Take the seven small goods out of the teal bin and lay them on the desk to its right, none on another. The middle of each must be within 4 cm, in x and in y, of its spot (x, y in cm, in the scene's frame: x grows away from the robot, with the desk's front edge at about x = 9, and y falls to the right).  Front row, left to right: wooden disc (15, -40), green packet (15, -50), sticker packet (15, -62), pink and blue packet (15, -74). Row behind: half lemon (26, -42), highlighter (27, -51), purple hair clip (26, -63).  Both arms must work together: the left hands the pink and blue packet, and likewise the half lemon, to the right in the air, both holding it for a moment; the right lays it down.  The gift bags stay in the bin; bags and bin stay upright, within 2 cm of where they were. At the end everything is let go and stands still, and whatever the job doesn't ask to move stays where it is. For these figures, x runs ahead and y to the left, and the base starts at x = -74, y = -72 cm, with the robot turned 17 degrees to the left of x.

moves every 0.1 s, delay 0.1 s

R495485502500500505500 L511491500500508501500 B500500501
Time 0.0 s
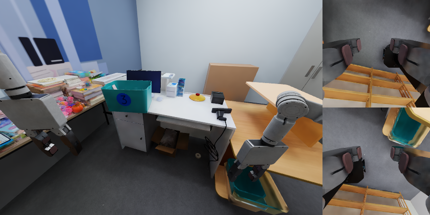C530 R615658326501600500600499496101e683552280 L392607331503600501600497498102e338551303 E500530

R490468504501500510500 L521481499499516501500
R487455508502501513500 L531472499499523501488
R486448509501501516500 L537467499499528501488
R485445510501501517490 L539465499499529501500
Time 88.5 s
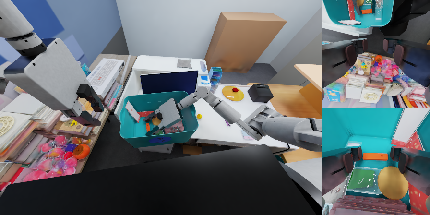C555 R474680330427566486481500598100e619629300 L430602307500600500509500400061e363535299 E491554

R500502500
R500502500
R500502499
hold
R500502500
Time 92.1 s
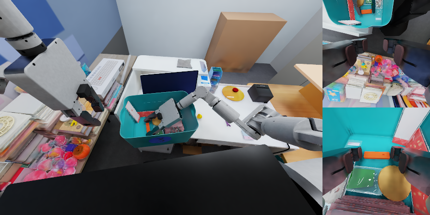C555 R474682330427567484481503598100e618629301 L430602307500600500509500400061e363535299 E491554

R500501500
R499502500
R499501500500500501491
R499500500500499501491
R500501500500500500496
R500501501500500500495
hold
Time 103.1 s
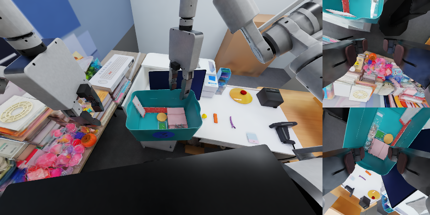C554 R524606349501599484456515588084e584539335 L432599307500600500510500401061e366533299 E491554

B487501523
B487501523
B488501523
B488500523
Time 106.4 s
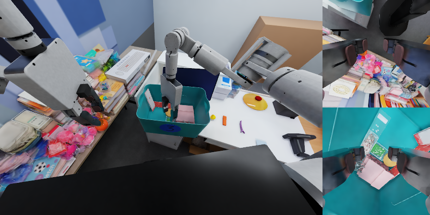C554 R512658344502599484456515588084e584570337 L429600308500600500510500400061e362533300 E491554

hold
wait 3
R501510499500500500484
R502520497500500501484
R504525495500500500480
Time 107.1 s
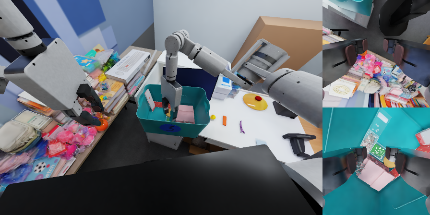C554 R512662344501599484456515588068e585573336 L429600308500600500510500400061e362533300 E491554

R504526495500499500480
R503527494500499500475
R504527495500500500477
R503523496
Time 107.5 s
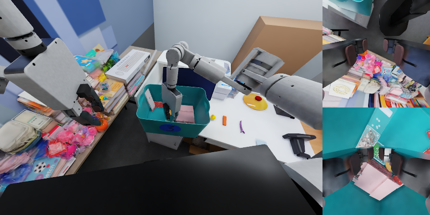C554 R514674342501599484455515588020e588580335 L429600308500600500510500400061e362533300 E491554

R502520498
R501515499
R501510499
R499506501
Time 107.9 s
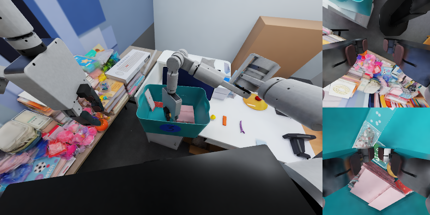C554 R514680341501599484456515588022e589583335 L429600308500600500510500400061e362533300 E491554

R497503501
R495502502
R495502502
R492501503
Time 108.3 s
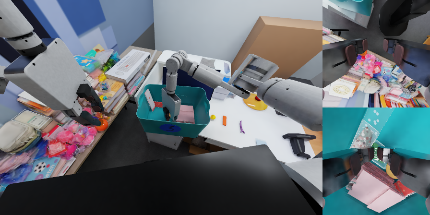C554 R513681342502599484456515589022e587583334 L429600308500600500510500400061e362533300 E491554

R489500505
R488500505
R488500505500501500500
R487500505
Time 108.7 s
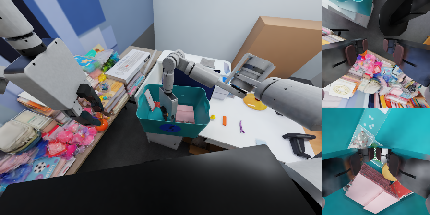C554 R509681344501599484456515589021e583582334 L429600308500600500510500400061e362533300 E491554

R487500505
R488500505e487491499
R487500506e487490499
R488500507500501500500
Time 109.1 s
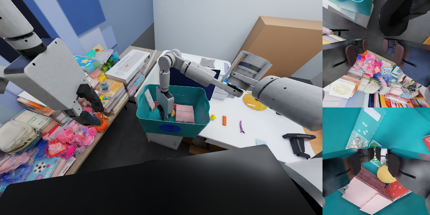C554 R503681347501599484457515589021e577579333 L429600308500600500510500400061e362533300 E491554

R487500505
R487499505
R487499505
R487500505
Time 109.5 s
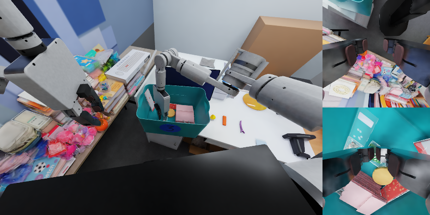C554 R498681349501599484458515589022e570576332 L429600308500600500510500400061e362533300 E491554

R487500505500501500500
R487500505
R487499505
R493499502
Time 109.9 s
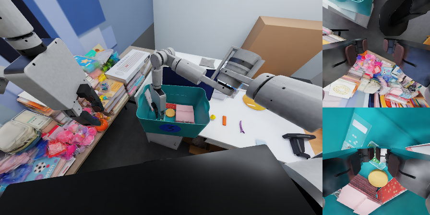C554 R493681352501599484459515590022e563573330 L429600308500600500510500400061e362533300 E491554

hold
R500491501
R501482501
R501485502500506508511
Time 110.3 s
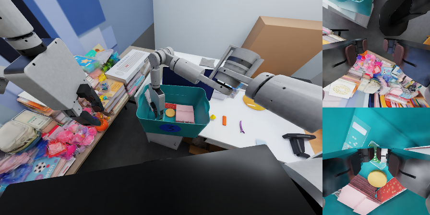C554 R492679352501599484458515590022e564573330 L429600308500600500510500400061e362533300 E491554

R502492503500512516511
R507497503500514520514
R509498503500517522515
R510499504499517523516
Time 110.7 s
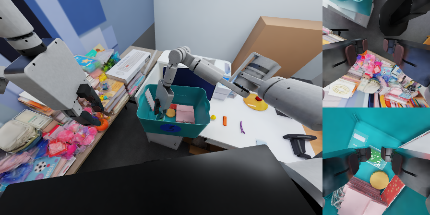C554 R491674353474596487473506596045e592584333 L429600308500600500510500400061e363533300 E491554

R511501504499517523513
R511501503499518522515
R510501501499517522513e581531451
R510503500500515520513e568524450
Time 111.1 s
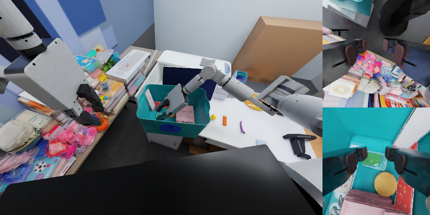C554 R492672355435576500501501600072e632603319 L429600308500600500510500400061e363533300 E491554

R510506499499514517509
R507512498499507509500
R506517498
R501509500
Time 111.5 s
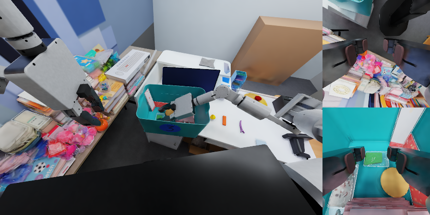C555 R501671354425566507512503599080e654606306 L436596307500600500511500401061e369529297 E491554

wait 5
R500501499
hold
R500501498
R499502498500501500500
R499502498
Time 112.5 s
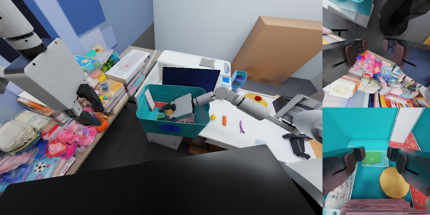C555 R501672355425565508512503599080e654607305 L436596307500600500511500401061e369529297 E491554

R499502498
R499502498
R499502498e501495503
R500502498e502495503
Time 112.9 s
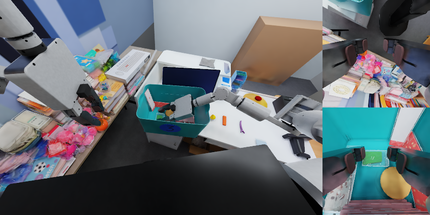C555 R500673353425565508512503599080e655607305 L436596307500600500511500401061e369529297 E491554

R500502499
R500502499
R500502498
R499502498
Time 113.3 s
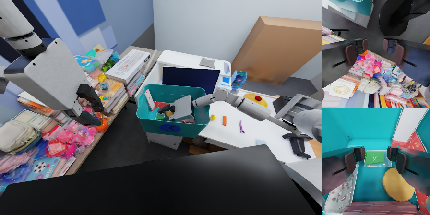C555 R500674353425565508512502599080e655606305 L436596307500600500511500401061e369529297 E491554

R499502498
R499501498
R500502499e501496503
R500502499e501495503
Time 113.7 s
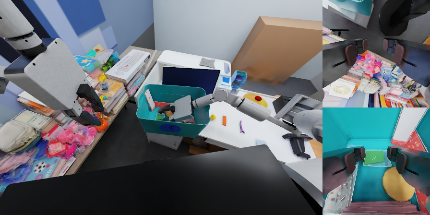C555 R500675352425565508512503599080e655606305 L436596307500600500511500401061e369529297 E491554

R500502499
hold
R500502500
R500503500
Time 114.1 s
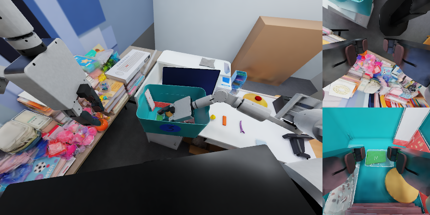C555 R500675351425565508512503599080e655606306 L436596307500600500511500401061e369529297 E491554

R500502500
R500502499
hold
R500501500e500495504
R500502500e500495504
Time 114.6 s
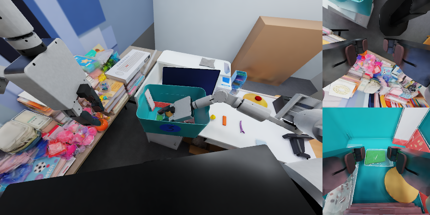C555 R500676352425565508513503599080e655605306 L436596307500600500511500401061e369529297 E491554

R500502499
R500501500
R500501500
R500502500
hold
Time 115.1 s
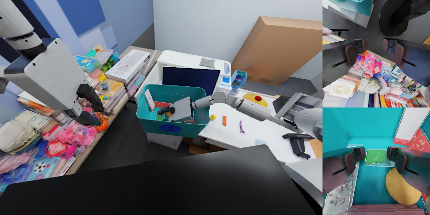C555 R499676351425565507512503599080e656605306 L436596307500600500511500401061e369529297 E491554

R500500500
hold
R500499500
R501499499
hold
R500501500500500500493
R499502501500500500493
R499502500500500500494
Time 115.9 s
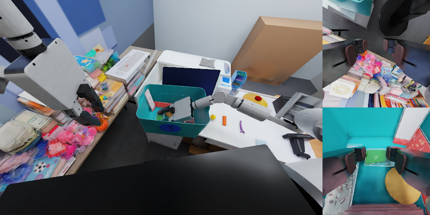C555 R500677352425565508512503599072e656605306 L436596307500600500511500401061e369529297 E491554

R499501500500500500495
R500500500500500500505
hold
R500498500
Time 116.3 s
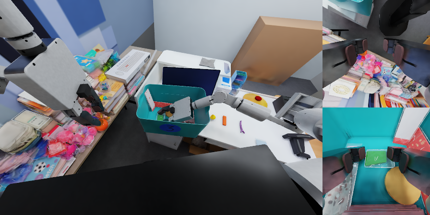C555 R499677352425565508512503599066e656605306 L436596307500600500511500401061e369529297 E491554

R500496500
R501492500
R502488500
R505481500e507484507
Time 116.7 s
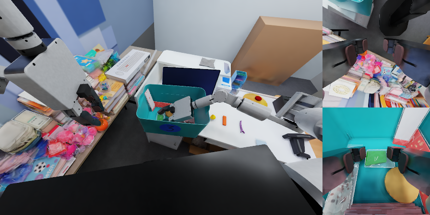C555 R500674352425566508513503599066e656602307 L436596307500600500511500401061e369529297 E491554

R506474500e509479508
R506477501
R505481501
R503490500
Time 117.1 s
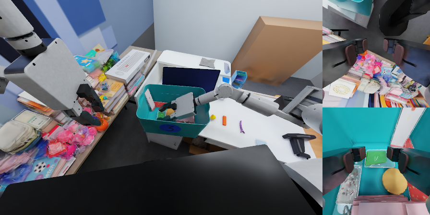C555 R502666352425565508513503599066e659597309 L436596307500600500511500401061e369529297 E491554

R500497501
hold
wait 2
R510489498
R520478496
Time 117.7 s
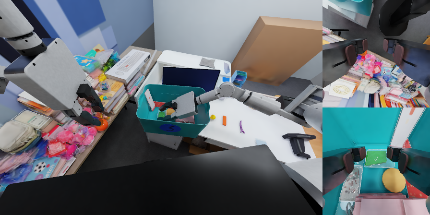C555 R503662351425565507512503599066e662594308 L435596307500600500511500401061e369529297 E491554

R530468497
R536461496
R539458496e532459486
R541457496e531457482
